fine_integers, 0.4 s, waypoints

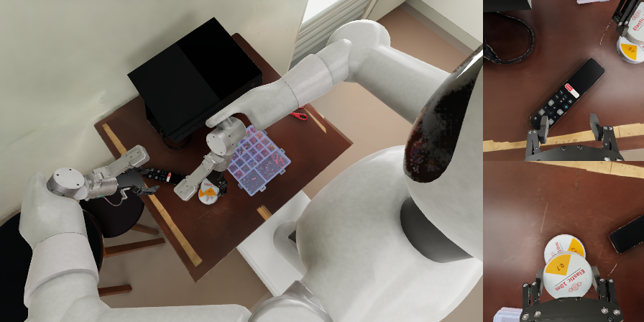R 321 161 53, -6 37 -93, 98 19 1, 66. L 458 305 64, -4 -50 -87, -100 6 1, 59. Camera 142 185 800, 23 -19 -95, -63 -78 0
32078,16140,5341,-18033,-21802,-3578,6611,45836,30531,6373,18578,-19773,4935,5935

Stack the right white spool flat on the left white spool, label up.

31592,18080,4141,-17996,-21812,-3569,5568,45819,30583,6456,18577,-19766,4948,5984
